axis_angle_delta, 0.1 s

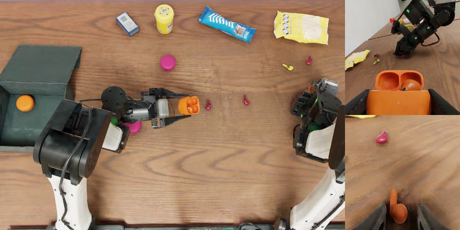R 405 -395 13, 80 -32 -51, -37 -93 0, 29. L 325 -8 127, 10 -100 0, -96 -9 -25, 49. Camera 31 31 906, 33 -1 -94, -1 -100 1

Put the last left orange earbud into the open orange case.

right position: 0.3 0.1 0.0; rotation: -0.19 -0.16 0.97 0.8; gripper: 3.0
left position: 0.2 0.1 0.0; rotation: -0.05 -0.16 0.99 0.5; gripper: 3.8
